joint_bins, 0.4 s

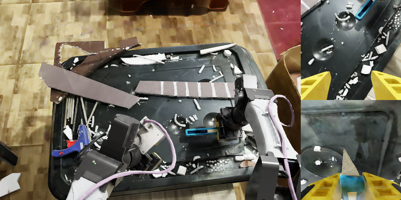R joints -5 114 87 -64 -13 80, 370 -189 30, 0 23 -97, -100 -8 -2, 26. L joints -22 72 60 -47 14 19, 274 43 138, 38 -41 -83, -71 -71 2, 55. Camera 71 17 866, 44 2 -90, 2 -100 -2

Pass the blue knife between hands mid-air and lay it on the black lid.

128 128 129 127 128 129 52 128 128 129 128 128 128 151
